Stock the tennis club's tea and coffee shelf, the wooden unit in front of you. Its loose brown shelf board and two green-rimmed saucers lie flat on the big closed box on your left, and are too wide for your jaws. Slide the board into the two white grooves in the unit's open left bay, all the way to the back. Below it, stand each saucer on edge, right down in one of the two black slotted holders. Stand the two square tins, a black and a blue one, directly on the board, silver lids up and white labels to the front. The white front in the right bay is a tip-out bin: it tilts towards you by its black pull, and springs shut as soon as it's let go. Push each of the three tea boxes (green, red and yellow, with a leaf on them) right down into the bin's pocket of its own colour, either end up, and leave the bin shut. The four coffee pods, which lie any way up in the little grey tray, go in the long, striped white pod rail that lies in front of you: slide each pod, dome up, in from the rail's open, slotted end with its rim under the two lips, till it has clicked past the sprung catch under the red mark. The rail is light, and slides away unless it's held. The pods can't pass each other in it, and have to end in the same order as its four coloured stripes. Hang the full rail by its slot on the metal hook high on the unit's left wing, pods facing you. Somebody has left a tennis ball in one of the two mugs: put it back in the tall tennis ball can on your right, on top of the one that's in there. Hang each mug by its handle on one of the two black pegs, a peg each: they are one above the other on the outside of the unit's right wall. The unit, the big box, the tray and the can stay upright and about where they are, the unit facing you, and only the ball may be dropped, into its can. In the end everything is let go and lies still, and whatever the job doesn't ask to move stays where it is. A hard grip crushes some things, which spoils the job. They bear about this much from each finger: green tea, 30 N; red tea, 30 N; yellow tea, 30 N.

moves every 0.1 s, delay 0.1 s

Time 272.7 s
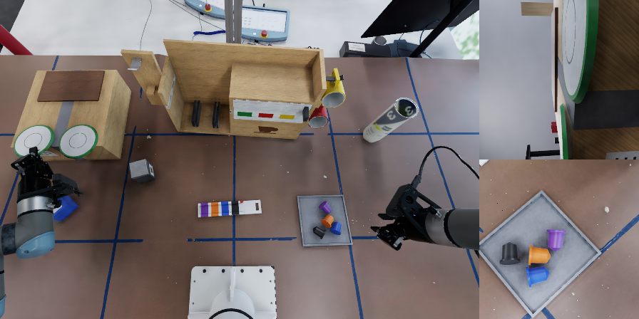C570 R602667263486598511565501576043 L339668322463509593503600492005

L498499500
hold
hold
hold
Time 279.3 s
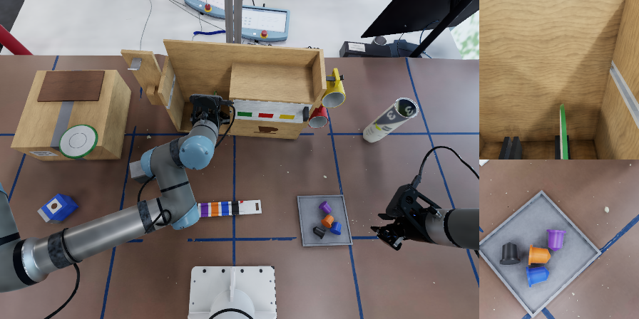C570 R602667263486598511565501576043 L480675362506562578600500493005

L501507498500501500513
L501504498500500500513
L500503498500500500510
L500502498
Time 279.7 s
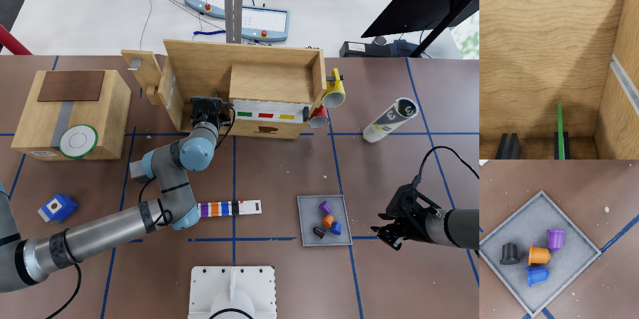C570 R602667263486598511565501576043 L480676362506562578600500492018

hold
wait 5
L499494493
L499488486
L498479475
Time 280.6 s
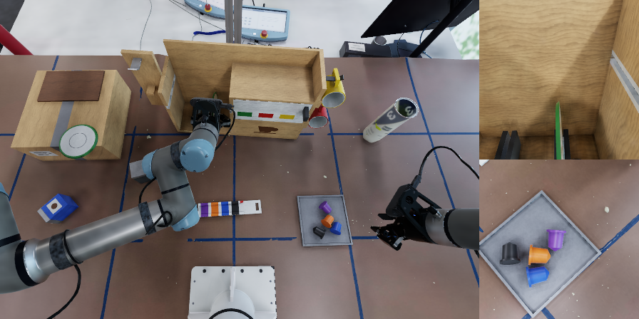C570 R602667263486598511565501576043 L480676361506562578600500492017

L498473466
L490468451500501503500
L483465440501501506500
L460471440502503516513
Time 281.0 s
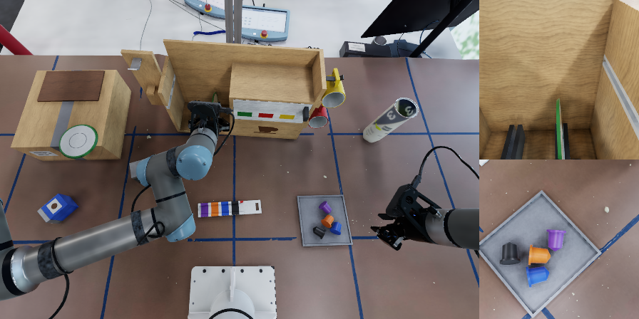C570 R602667263486598511565501576043 L479670352505562578600501492017

L439478444504504525513
L421486451505505533513
L409491457506506538513
L403493461506506541508
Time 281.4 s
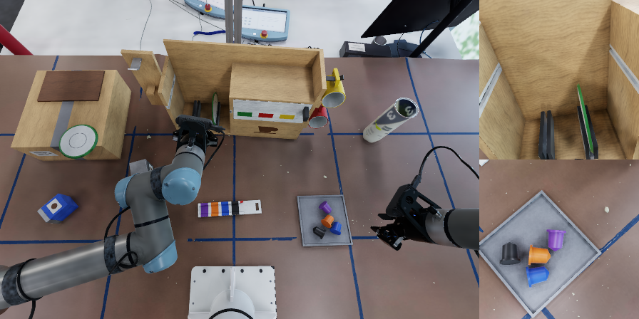C570 R602667263486598511565501576043 L464665338495559580597523489030

L400495463507507543500
L399495464507507544500
L399495464507507544500
L399495465507507544500
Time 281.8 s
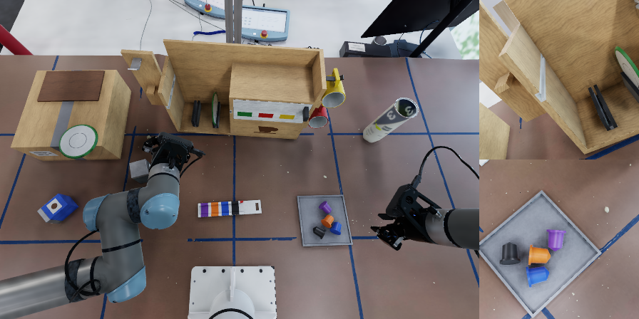C570 R602667263486598511565501576043 L442665330481552584584552487030

L399495465507507544500
L399495465507507544500
L399495465507507544500
L401495465506507544500
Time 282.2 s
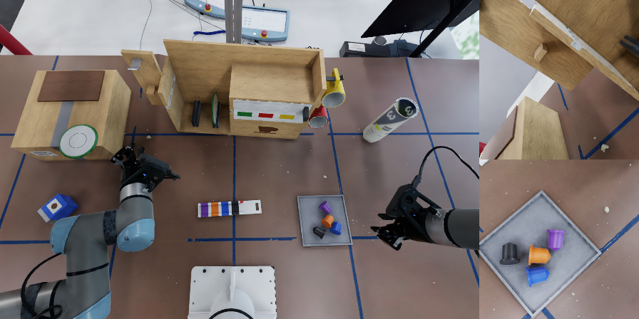C570 R602667263486598511565501576043 L414664321468535588555583487030

L402495465506507544500
L411495469506506540500
L420495472505506536500
L438496478504505528500
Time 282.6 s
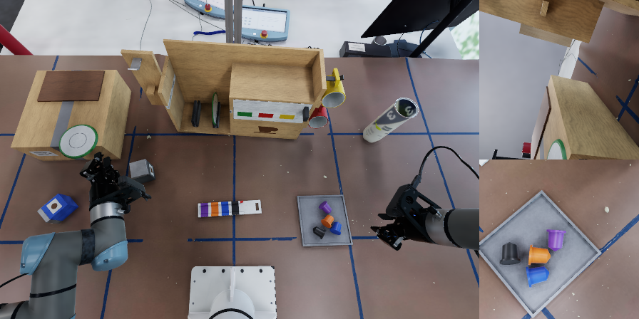C570 R602667263486598511565501576043 L391663312463518591522597489030

L453496483503504521500
L470497489502503514500
L482498494501501508500
L491499497501501504500
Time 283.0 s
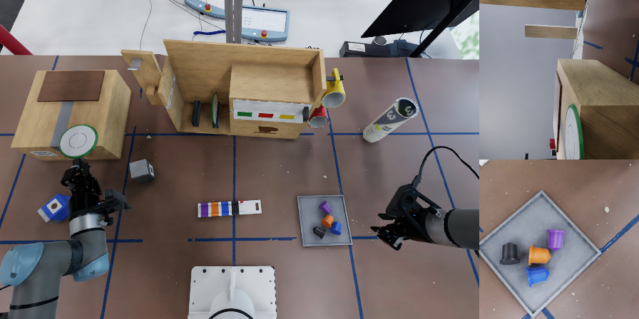C570 R602667263486598511565501576043 L380663308463510593505600491030

L496499499
hold
hold
hold
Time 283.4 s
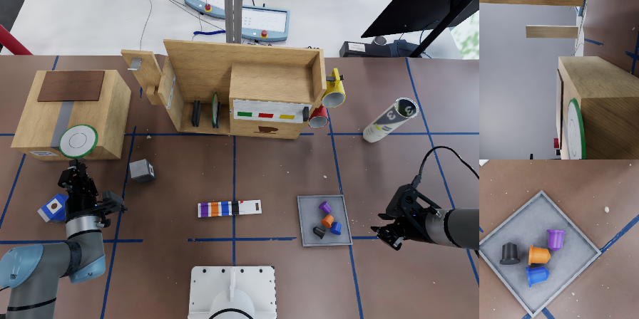C570 R602667263486598511565501576043 L379662308464509593503600492030

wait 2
L498509504
L497518508
L493521517
L491521525
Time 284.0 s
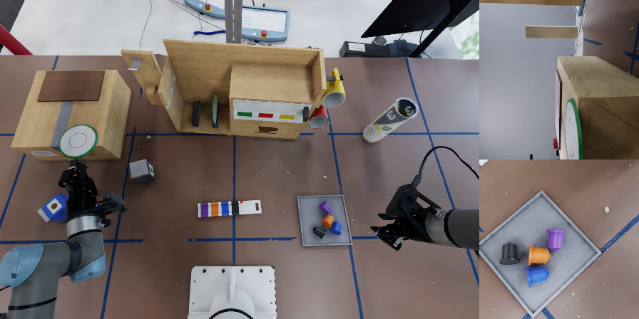C570 R602667263486598511565501576043 L378665309464509593503600492030

L488515531
L486509535
L487505534
L487502531
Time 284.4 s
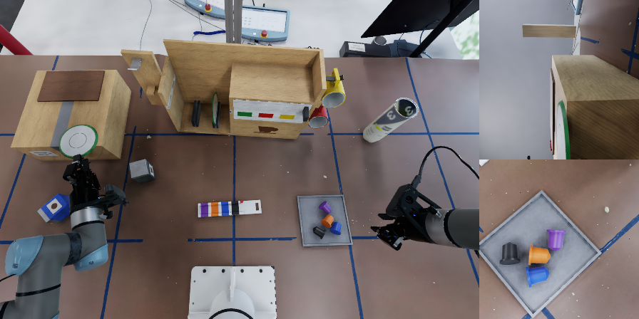C570 R602667263486598511565501576043 L376669316464509593504600492030

L490501523
L493500515
L496496509500500500486
L497492505500500500486
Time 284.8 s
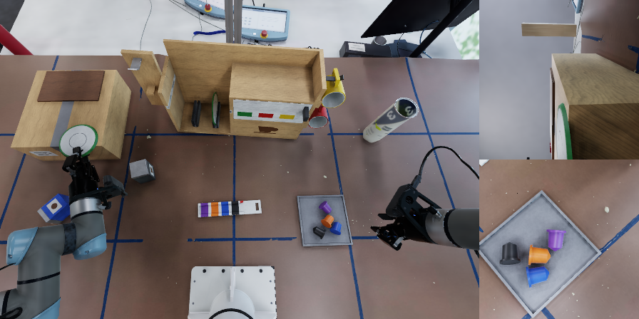C570 R602667263486598511565501576043 L374669321464509593504600492030

L498493503500500500470
L499494501500500500471
L500496501500499500476
L500497501500499500484
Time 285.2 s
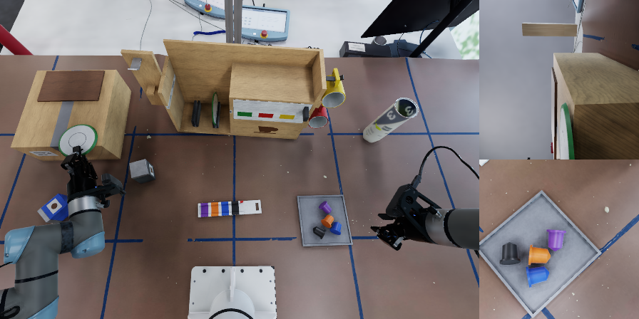C570 R602667263486598511565501576043 L374667322464509593503600492011

L500498501500499500490
hold
hold
hold
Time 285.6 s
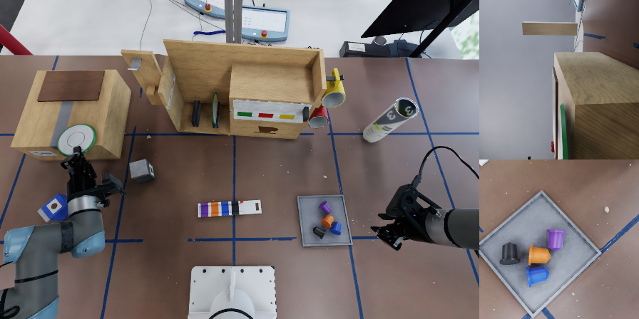C570 R602667263486598511565501576043 L373667322463509593503600492005

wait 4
L501492492
L502484485500500499496
L522468485498499489496
L541456488497497478496
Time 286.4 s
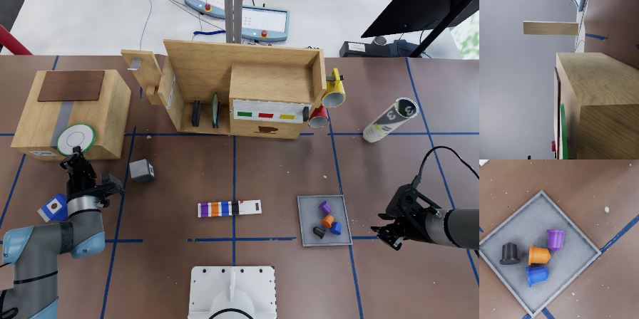C570 R602667263486598511565501576043 L374664320463509592505600492005

L564451496495495467496
L581450503494494458496
L594457508493493452496
L601463511492493448496
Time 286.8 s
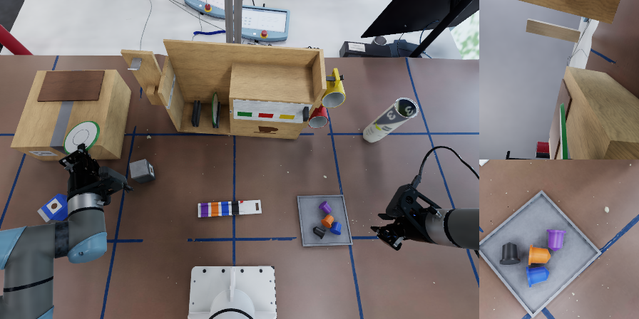C570 R602667263486598511565501576043 L390653320464524590533594489005

L606474513492492446496
L609482514492492445496
L611492514492492444496
L611500514492492444496
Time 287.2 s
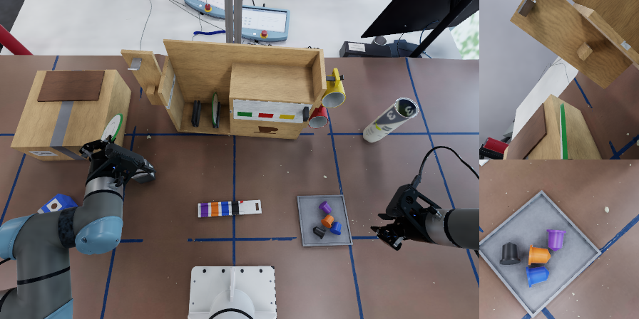C570 R602667263486598511565501576043 L415647323473544586572569487005

L609516514492492445496
L607529514492492446496
L596538520493493452496
L586543526493494457496
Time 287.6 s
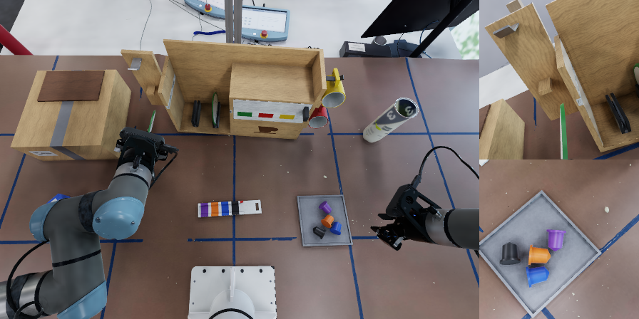C570 R602667263486598511565501576043 L442652326491558581595529490005

L565538540495496469496
L547532551496497478496
L530525561498498487496
L518519568499499493496
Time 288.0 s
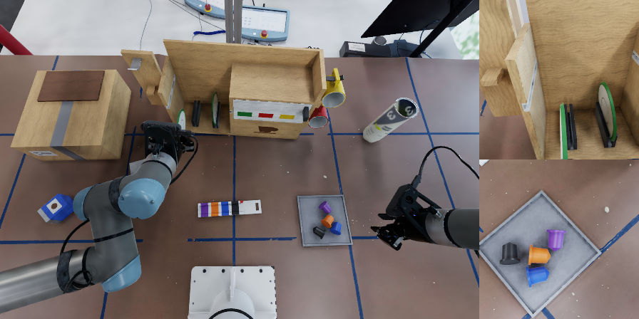C570 R602667263486598511565501576043 L457660336504562579600503492005

L511516570499499497496
L507513571
L505510560
L503508549
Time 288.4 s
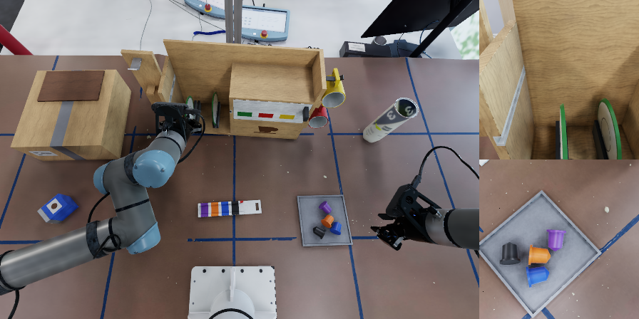C570 R602667263486598511565501576043 L460664353505562578600500493005

L502506533
L500504520
L500503511
L499502505
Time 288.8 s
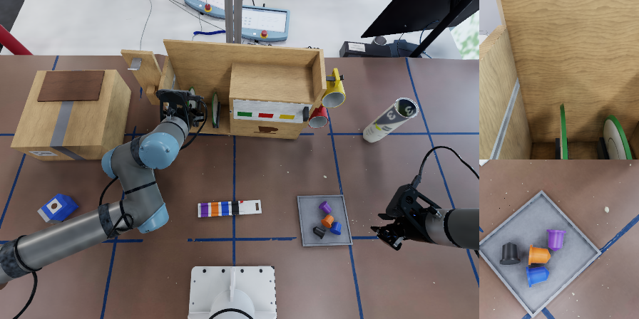C570 R602667263486598511565501576043 L460665360505562578600500493005

L499501503
hold
hold
hold
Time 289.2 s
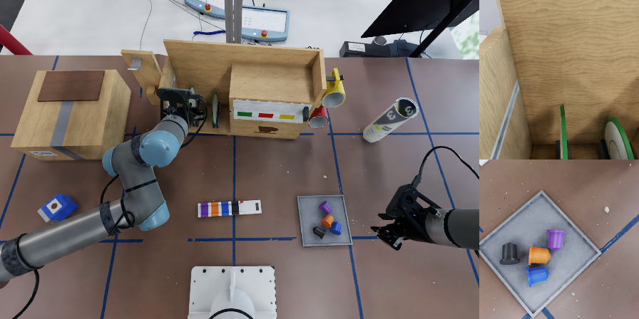C570 R602667263486598511565501576043 L460665361505562578600500493005

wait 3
L501502503
L501505506500500502496
L501508507
L501511506
L500513504
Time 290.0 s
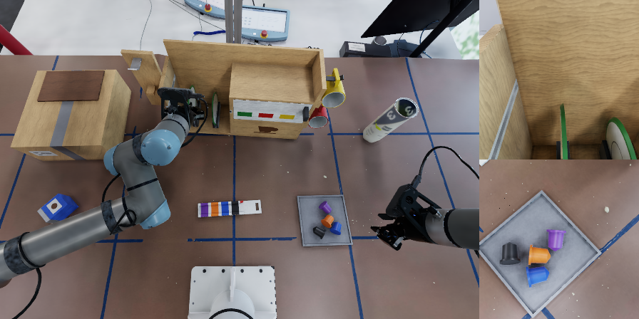C570 R602667263486598511565501576043 L460667362504562578600502493005

L500515502
L500518501
L500523500
L501524499
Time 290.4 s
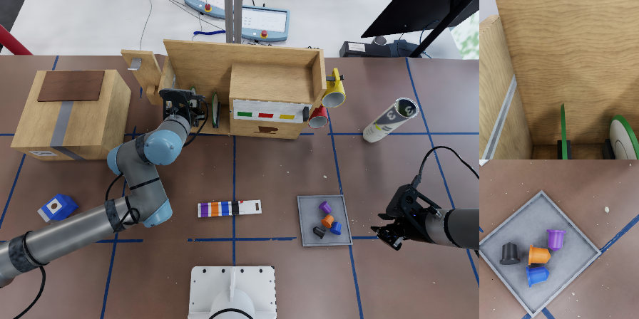C570 R602667263486598511565501576043 L460670363504562578600502493005

L501523499
L501517498500500500514
L501511498500500500513
L501506498500500500513
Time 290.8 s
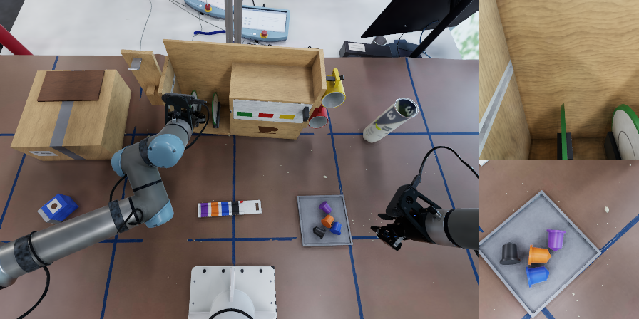C570 R602667263486598511565501576043 L460675363504562578600502493005

L501503498500500500513
L501502498500500500510
L501501498
L501501499
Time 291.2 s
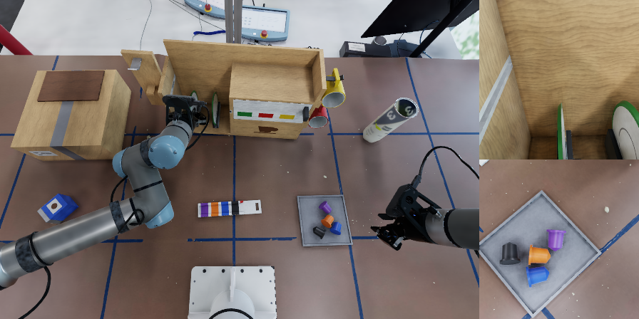C570 R602667263486598511565501576043 L460676363504562578600502493018

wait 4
L500494493
L499488485
L499479474
L497473464
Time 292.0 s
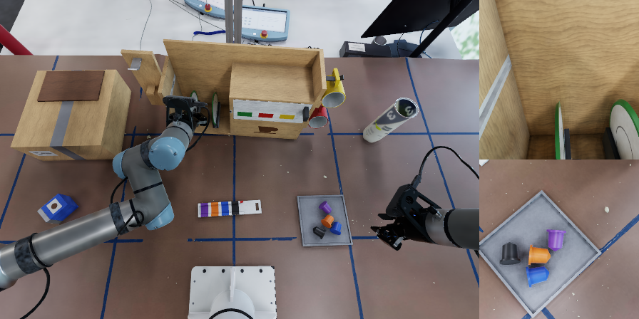C570 R602667263486598511565501576043 L460674361504562578600502493017

L487467453499500500500
L477463445498500500500
L452468458495499500540
L431473474493498500540
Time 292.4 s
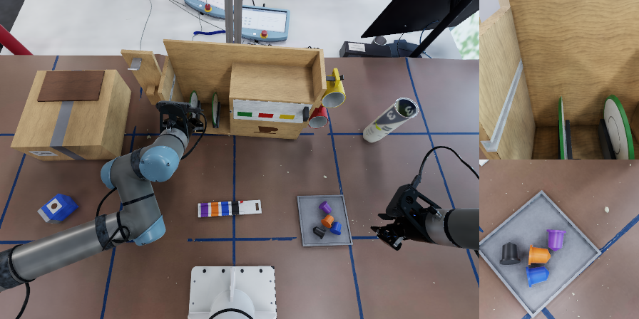C570 R602667263486598511565501576043 L457667350504563578600502493017

L413480491490498500540
L401483504489497500540
L396485510489497499540
L394486512488497499533
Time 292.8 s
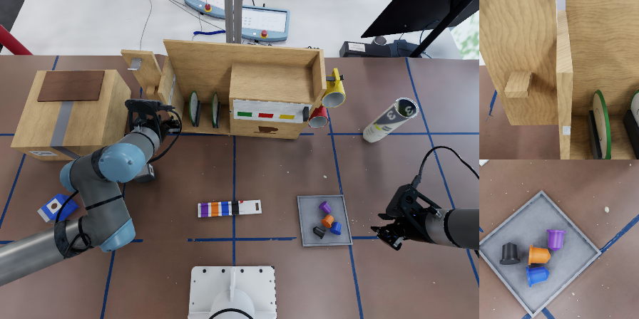C570 R602667263486598511565501576043 L439663347502568573600502495044

L393486513488497499519
L392487514488497499513
L392487514488497500511
L392487514488497500500
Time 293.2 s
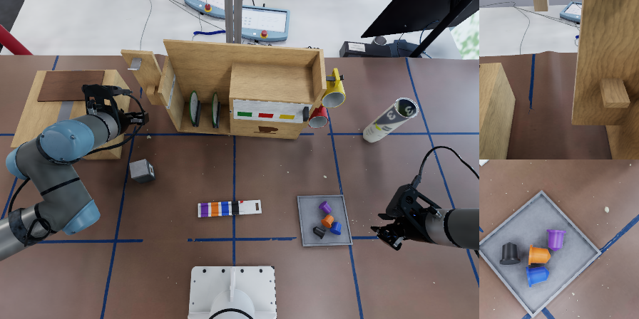C570 R602667263486598511565501576043 L411660351501576565600501498071

L392487514488497500500
L391487514488497499500
L391488514488497499500
L392488513489497499500
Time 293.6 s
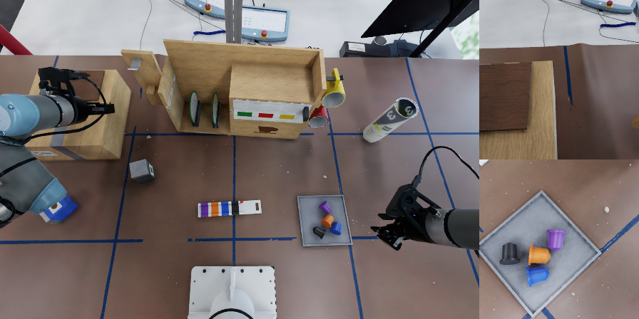C570 R602667263486598511565501576043 L388657354500582558600501500071

L402489512490497499500
L411490510491498500500
L430492508492498500500
L446494506494499500500
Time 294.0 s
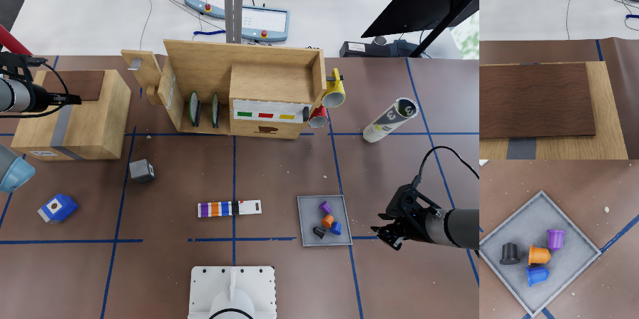C570 R602667263486598511565501576043 L362654358499587550600500502071

L464496504496499500500
L477497502
L487498501
L493499500
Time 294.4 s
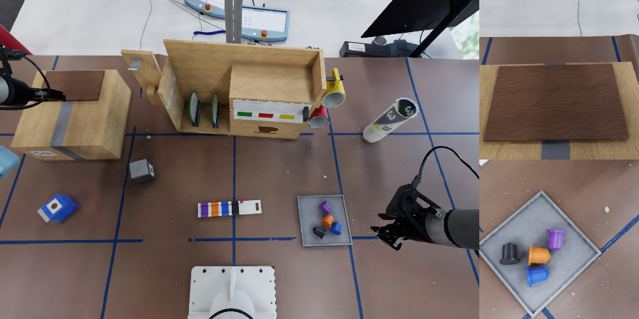C570 R602667263486598511565501576043 L354653359499588547600500502071

L495500500
L497500500
L497500499
hold
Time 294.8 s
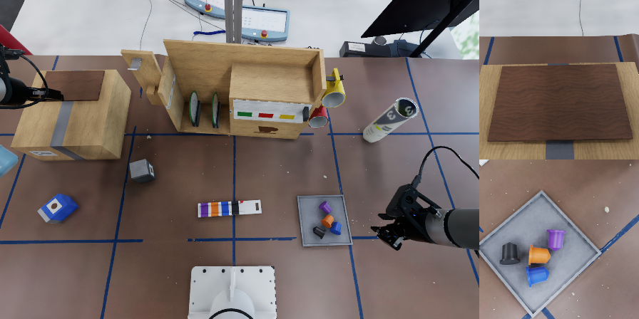C570 R602667263486598511565501576043 L353653359499588547600500503071

hold
hold
hold
hold
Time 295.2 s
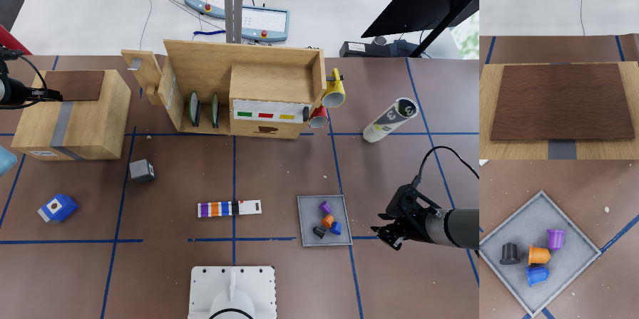C570 R602667263486598511565501576043 L353653359498588547600500503071

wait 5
L500503512
L500505524
L499512550501500500500
L497516573
L497520591502500500500
L496522603
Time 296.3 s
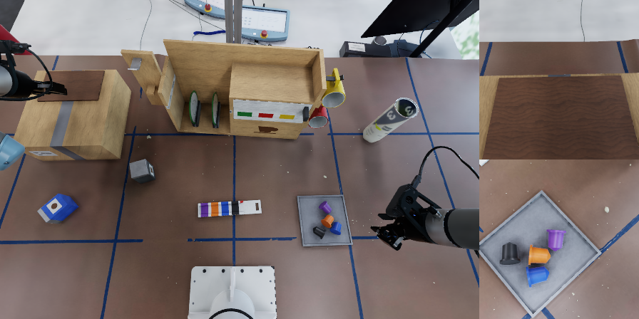C570 R602667263486598511565501576043 L353656371498588547600500503071

L496522603502500500500
L496521600
L497521582
L498521565502500500500
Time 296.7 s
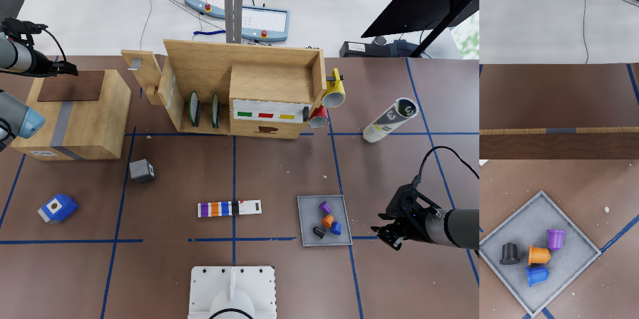C570 R602667263486598511565501576043 L352661393498587548600500503071

L498521542
L499520525
L498517514
L500515506
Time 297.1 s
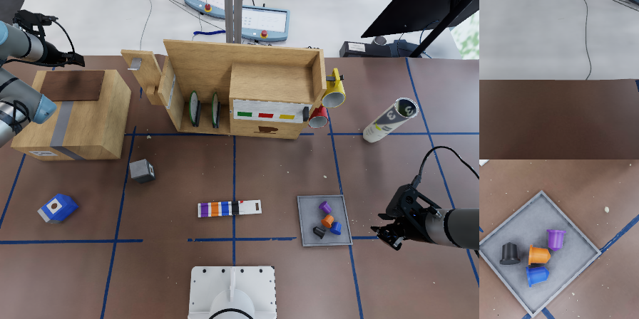C570 R602667263486598511565501576043 L352667406498587550600500503071

L500511503
L500507501
L501504501
L501503500
